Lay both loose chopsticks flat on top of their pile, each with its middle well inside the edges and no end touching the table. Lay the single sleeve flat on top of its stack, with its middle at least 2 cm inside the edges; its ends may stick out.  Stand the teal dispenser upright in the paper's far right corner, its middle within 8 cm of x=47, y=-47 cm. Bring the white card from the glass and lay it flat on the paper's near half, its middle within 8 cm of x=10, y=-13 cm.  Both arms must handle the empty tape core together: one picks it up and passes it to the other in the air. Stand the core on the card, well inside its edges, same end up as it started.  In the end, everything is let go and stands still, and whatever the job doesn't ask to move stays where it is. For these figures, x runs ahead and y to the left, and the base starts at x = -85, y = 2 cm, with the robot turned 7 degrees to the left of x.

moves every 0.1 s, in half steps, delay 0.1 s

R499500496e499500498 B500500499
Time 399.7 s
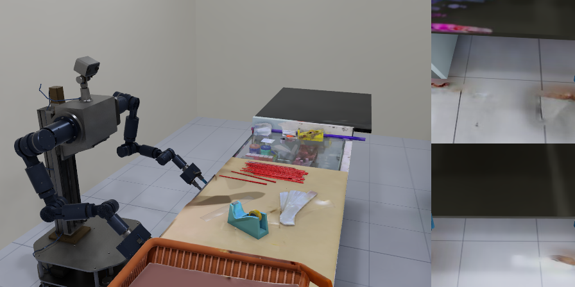C520 R434772609570567476467501406092e312729643 L482783814571567478471499404092e362732857 E500524

R501490483499504496500e498498492
R496486466498506494500e491498484
R488484449498508494500e485496473
R483480432498510492500e481494464
R478474417495510491500e474490456
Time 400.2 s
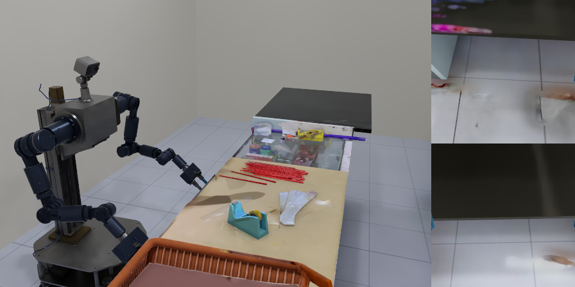C520 R431771600570565472463500407092e309728638 L482783814571567477470499404092e362732857 E500524

R472466404493512490500e467486447
R469458394492514488500e463480440
R465450387491512486500e457474436
R459438383491512486500e452468433
R455426382491512484500e449460430
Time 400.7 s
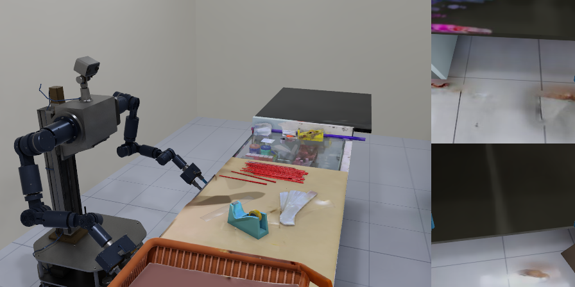C520 R422762572572556460453498412092e298723623 L482783814571567477470499404092e362732857 E500524

R453414383489508485500e444450427
R452404387489506485500e441440426
R452392393488504483500e440428429
R455382403488502483500e441418430
R459372416489498485500e444406434
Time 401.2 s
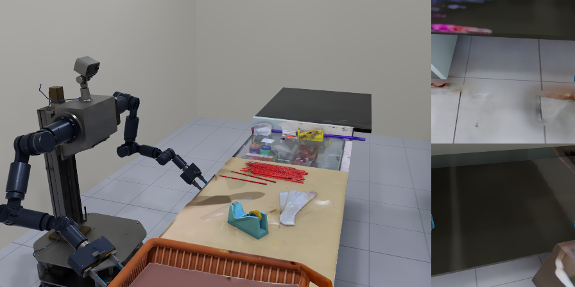C520 R408738542576541450446497416092e283707604 L482783814571567477470499404092e362732857 E500524

R462364432490494486500e446396439
R467360447492492488500e450386448
R477358465493490490500e455378455
R482356483493486492500e462370466
R490360501494484495500e469364476
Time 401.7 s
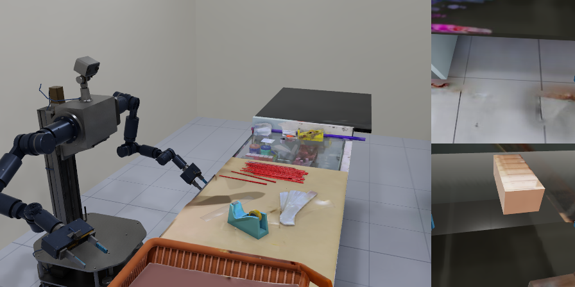C520 R399703527583529453452497412092e270677590 L482783814571567477470499404092e362732857 E500524

R498368520497482499500e479358486
R503376537497480503500e487356498
R508386552498480507500e496358508
R513400567501480510500e506358519
R516414579506482513500e515362529
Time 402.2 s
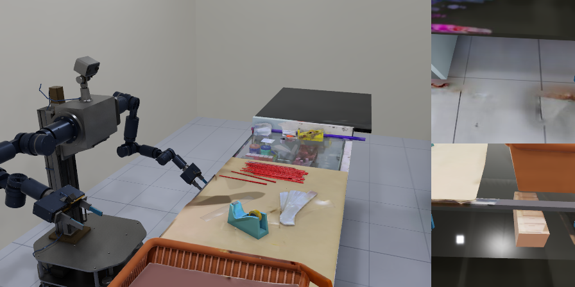C520 R399670535589531467467495406092e266639588 L482783814571567477470499404092e362732857 E500524

R518426586505482517500e523370539
R519442595504482520500e532376549
R516456600507484521500e539382557
R513472601510488524500e543392564
R511484601508490527500e549402569
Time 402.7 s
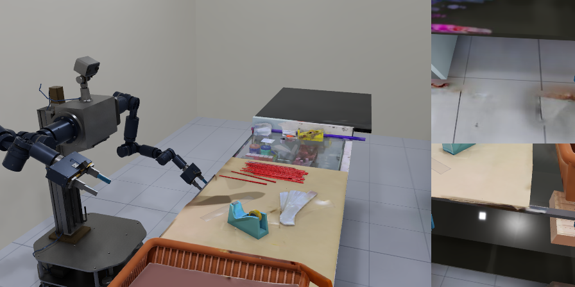C520 R404654558587547483483497402092e274605601 L482783814571567477470499404092e362732857 E500524

R508494600507492529500e552414574
R503502597507494529500e553424576
R498510595507496529500e552436578
R494516588506500527500e552446578
R491520580505502528500e548456575
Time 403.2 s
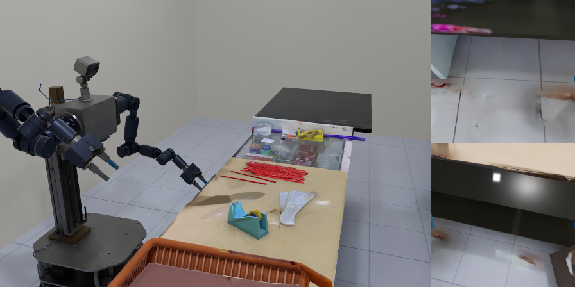C520 R405654584571570492488501401092e288584620 L482783814571567477470499404092e362732857 E500524

R488524575504504526500e547464571
R485526567503504524500e542472569
R484524562503504522500e540480563
R483522552502504520500e534486556
R484520543502504518500e529490547
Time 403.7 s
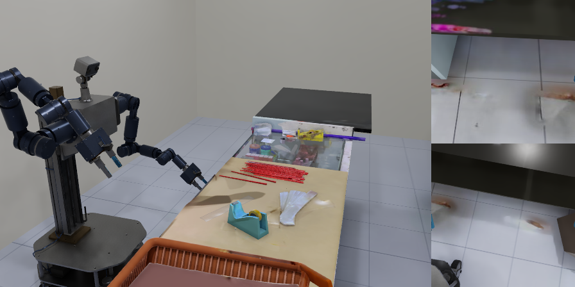C520 R402660602554584492485501401092e300576638 L482783814571567477470499404092e362732857 E500524

R486518536500504515500e525494538
R488514529501504510500e516496533
R489510520500504508500e511498522
R493506511e505498511
R497502505e501500502
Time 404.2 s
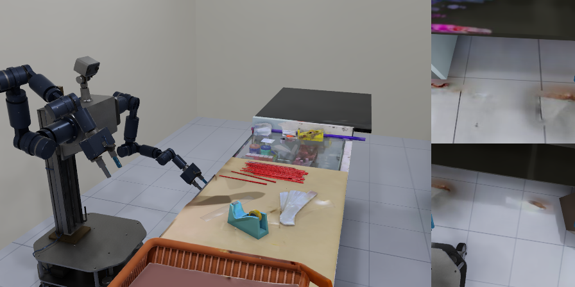C520 R399664609544589491481500402092e306574647 L482783814571567477470499404092e362732857 E500524

hold
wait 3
L499502504e501500502
L500506515e504498511
L501510529501498504500e507498523
L501514544504498507500e512494532
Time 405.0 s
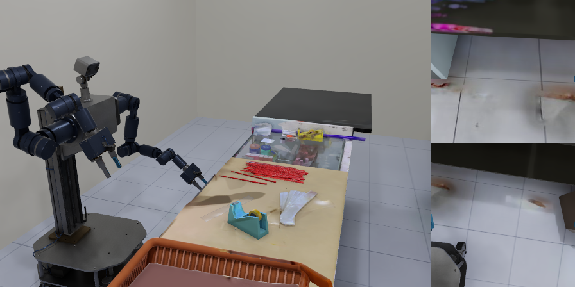C520 R399665610543590491481499402092e306574648 L482784816571567477471499404092e362732859 E500524

L503518558504498507500e514492544
L506516572504498507500e517488553
L506514586505496509500e519484561
L508512598505494509500e522478571
L511504610505494511500e526470578
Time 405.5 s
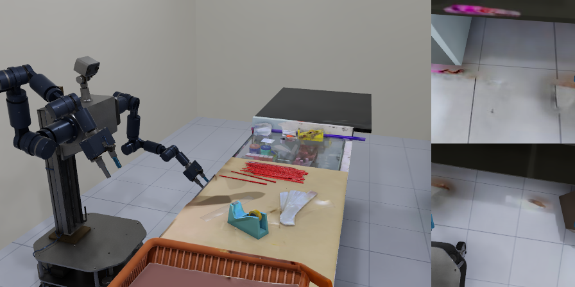C520 R399665610543590491481499402092e306574648 L484788834566573482474500404092e367728872 E500524

L513496617507494510500e529462581
L517484622507492508500e532454584
L521470628505492509500e535444585
L525454628505492509500e537434585
L527438626507490508500e540422582
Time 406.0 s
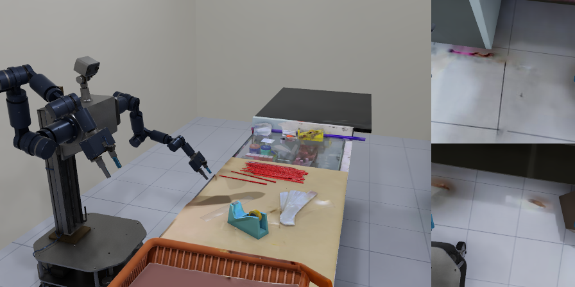C520 R399665610543590491481499402092e306574648 L488784866560579490480502402092e375716894 E500524

L529422619506490506500e541412579
L534406611504492505500e542402573
L537392598504492505500e544392566
L538376582503492503500e543382556
L537364564503494501500e540376546
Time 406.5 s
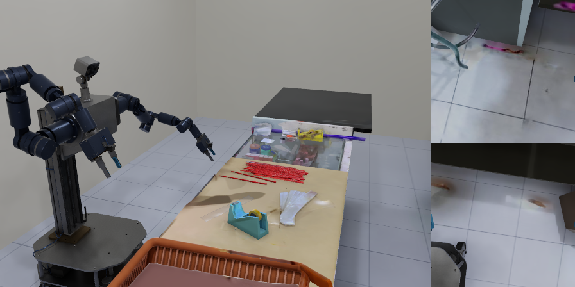C520 R399665610543590491481499402092e306574648 L496760895555583498488506401092e385691913 E500524

L536352543500494500500e538370534
L536346522e536364522
L533342498e534362508
L528340477e530362495
L521340454499504498500e526362482
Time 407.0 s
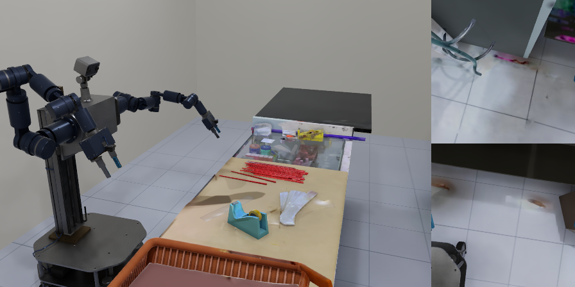C520 R399665610543590491481499402092e306574648 L505721902555583500492505400092e395656919 E500524

L515346433497506499500e520368469
L506358412498508501500e520370456
L496368394499510503500e514376445
L486380381499512503500e510382436
L477396371499512504500e505392429
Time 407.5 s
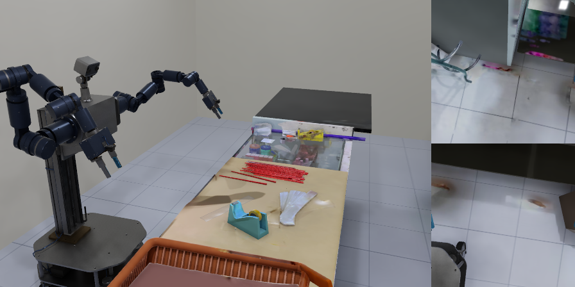C520 R399664610543590491481499402092e306574648 L506682880555584494486503401092e400622909 E500525

L469410365500514506500e503402422
L459428360500514508500e500412418
L450442360502514508500e495422418
L443456365502516508500e491430417
L439470370501514510500e489440418
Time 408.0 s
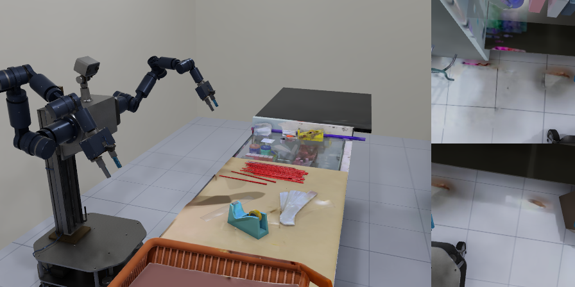C520 R399664610543590491481499402092e306574648 L496662844548587488473501404092e400598889 E500525

L437482379504512511500e490450419
L436492390504512511500e489460424
L436500403503512510500e487466431
L440504414505510509500e485474438
L446508427505510509500e489480443
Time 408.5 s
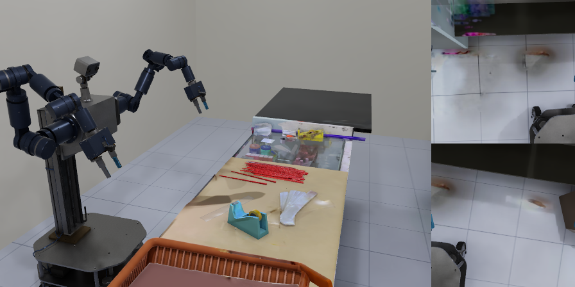C520 R399664610543590491481499402092e306574648 L479658814538591485462500407092e397586869 E500525

L454510441502508508500e490486453
L463508455502504506500e491490465
L473506467502504506500e494494475
L484506482e497496484
L494502494e498498494
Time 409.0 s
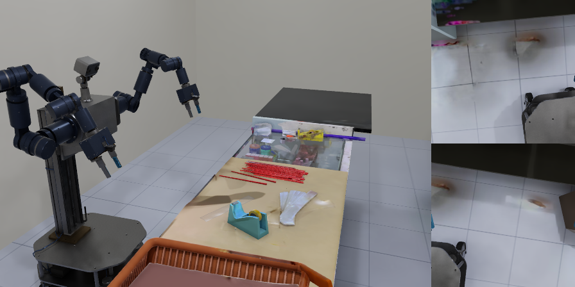C520 R399664610543590491481499402092e306574648 L469660801531594485457500410092e394582859 E500525

hold
hold
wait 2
E494592
E494592
E498550
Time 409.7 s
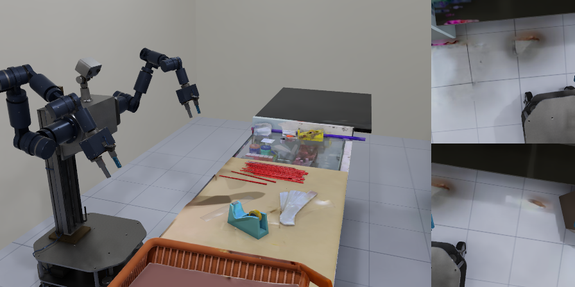C520 R399664610543590491481499402092e306574648 L469660801531594485457500410092e394582858 E499534

E500510
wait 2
B505499500
B510498501
B514497502
B518496502
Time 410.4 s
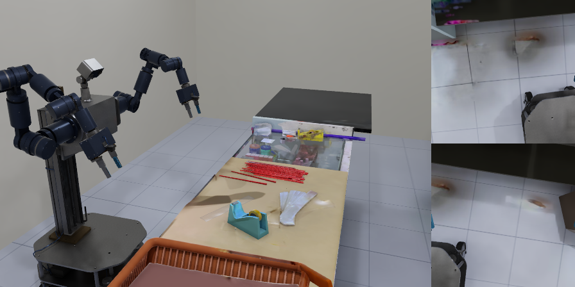C520 R399664610543590491481499402092e307574647 L470660800531594485457500410092e395582858 E499543

B519495502
B520495502
B520495502
B520495503
B520495503
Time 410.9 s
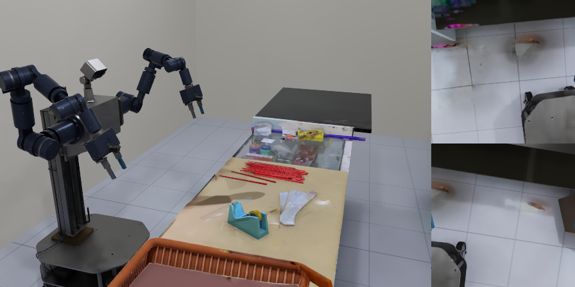C520 R405664607543590491481499402092e312574645 L475660798531594485457500410092e400582855 E499543

B520495503
B520495503
B520495503
B520495503
B520495503
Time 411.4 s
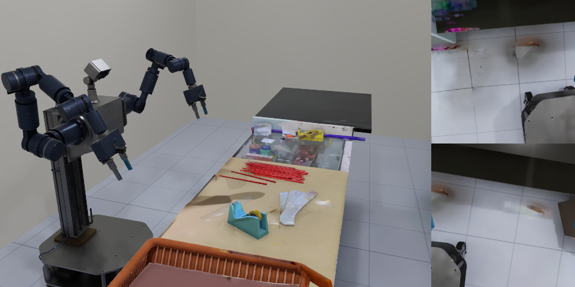C520 R411664605543590491481499402092e319574642 L480660796531594485458500409092e405582853 E499543

B520495503
B520495503
B520495503
B520494502
B520494502
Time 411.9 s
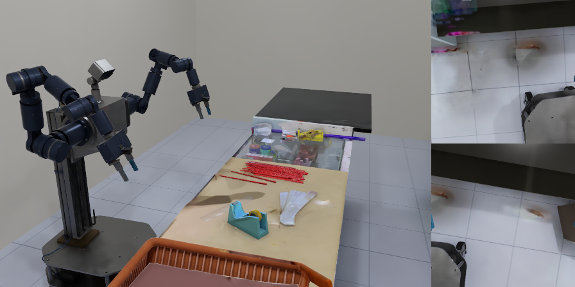C520 R418664602543590492482499402092e325574639 L485660794531594485458500409092e410582850 E499543

B520494503
B520495503
B520495503
B520495503
B520495503
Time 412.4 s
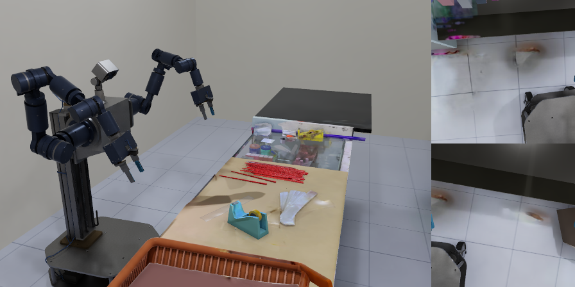C520 R424664600543590492483499402092e331574635 L491660792531594486459500409092e415582848 E499543

B520495503
B520495503
B519495503
B519495503
B519495502
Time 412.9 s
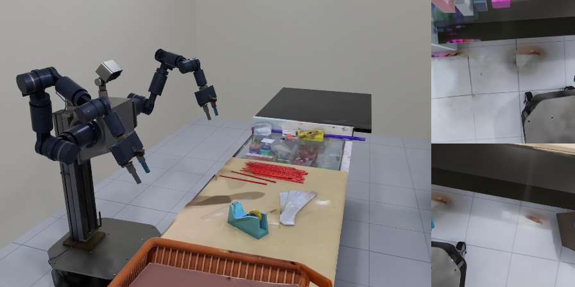C520 R431664597543590492483499401092e337574633 L496660790531594486459500409092e419582845 E499543

B520495502
B520495503
B520495503
B520494503
B520494503
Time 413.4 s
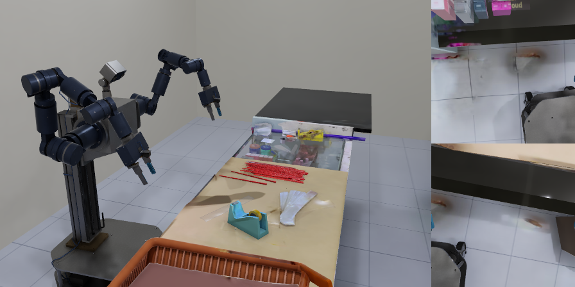C520 R437664595543590492484499401092e343574630 L501660788531594486460500408092e424582843 E499543

B520494503
B520495503
B520495503
B520495502
B520495502
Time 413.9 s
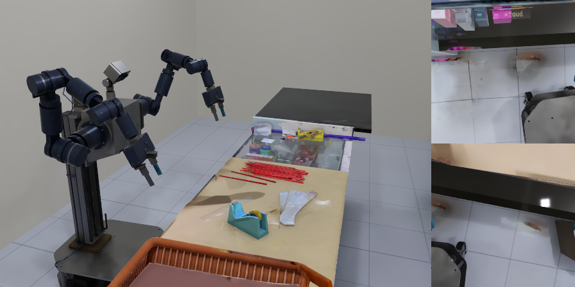C520 R443664592544590493485499401092e349574627 L506660786532594486461500408092e429582840 E499543

B520495503
B520495503
B520495503
B520495503
B520495503
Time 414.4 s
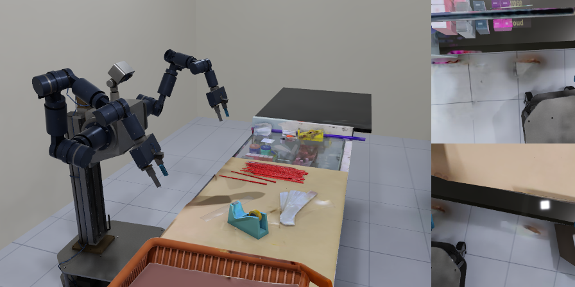C520 R450664590544590493485499401092e356574624 L511660784532594486461500408092e434582838 E499543

B520495503
B520495503
B520494503
B520494503
B520494503
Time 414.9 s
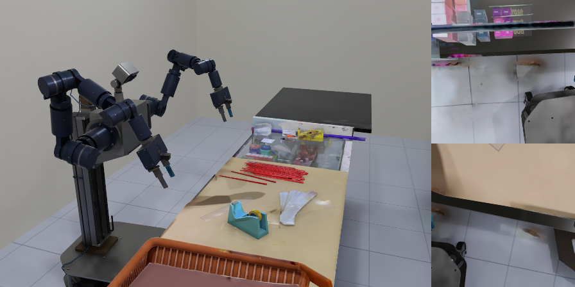C520 R456664588544590493486499401092e362574621 L517660782532594487462500408092e439582836 E499543

B520495503
B520495503
B519495503
B519495502
B519495502
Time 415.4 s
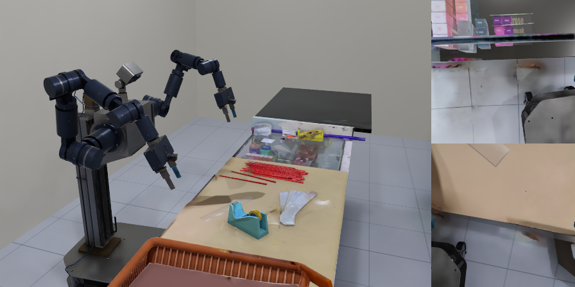C520 R463664586544590493486499401092e368574618 L522660780532594487462500407092e444582833 E499543

B520495502
B520495503
B520495503
B520494503
B520494503
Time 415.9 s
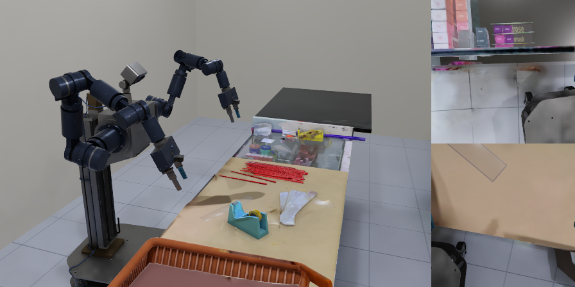C520 R469664584544590494487499401092e374574615 L527660778532594487463500407092e449582831 E499543

B520494503
B520495503
B520495503
B520495503
B520495503
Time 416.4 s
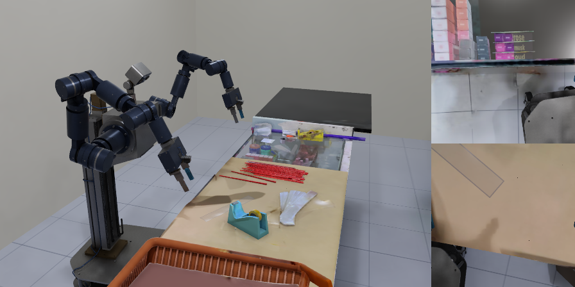C520 R476664581544590494488499401092e381574613 L533660776532594487463500407092e454582829 E499543

B520495503
B520495503
B520495503
B520495502
B520495503
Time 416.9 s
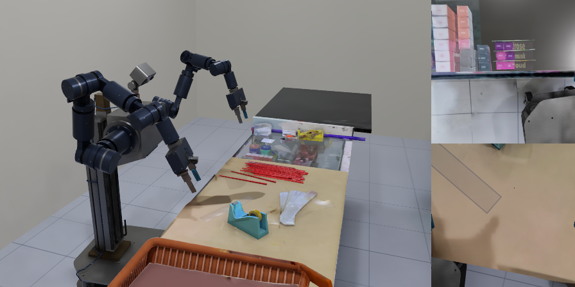C520 R482664579544590494488499401092e387574610 L538660775532594487464500407092e459582826 E499543

B520494503
B520494503
B520494503
B520495503
B519495503
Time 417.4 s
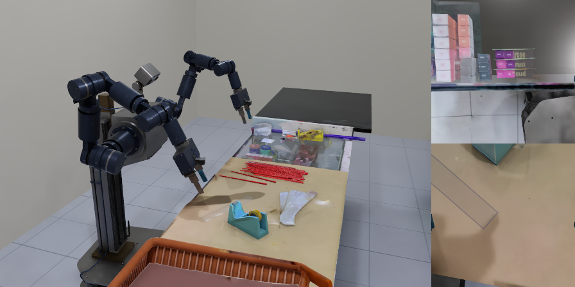C520 R489664577544590494489499401092e394574607 L543660773532594488465500406092e464582824 E499543

B519495502
B519495502
B520495503
B520495503
B520495503
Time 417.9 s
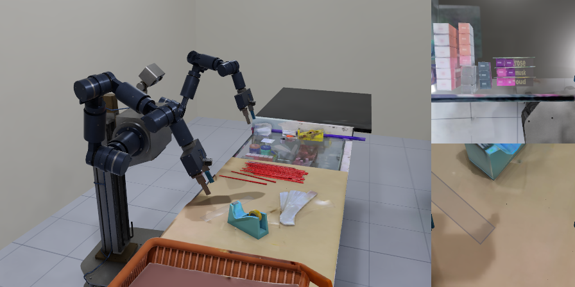C520 R495664575544590495489499401092e400574605 L549660771532594488465500406092e469582822 E499543

B520495503
B520494503
B520494503
B520494503
B520495503
